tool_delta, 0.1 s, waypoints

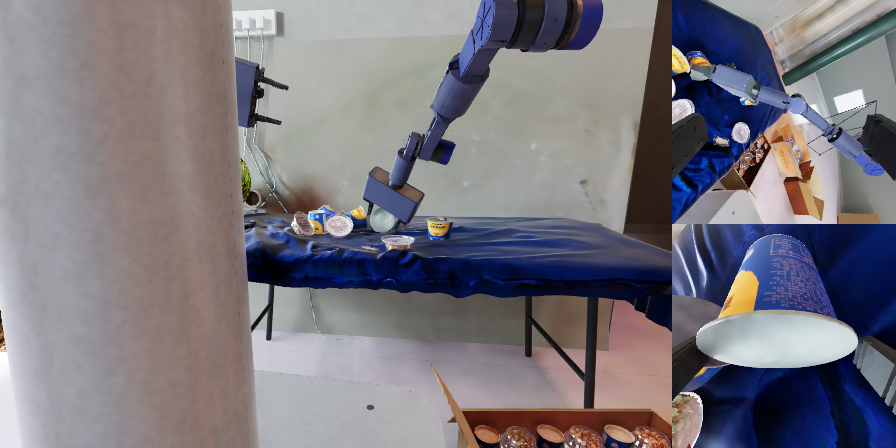R 135 179 1027, -13 73 67, 81 47 -36, 82. L -138 -123 925, 96 27 7, 27 -87 -42, 81. Camera 217, 0 18 98, 100 0 0

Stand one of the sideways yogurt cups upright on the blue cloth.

R501499502500500499501 L500501500501499500501
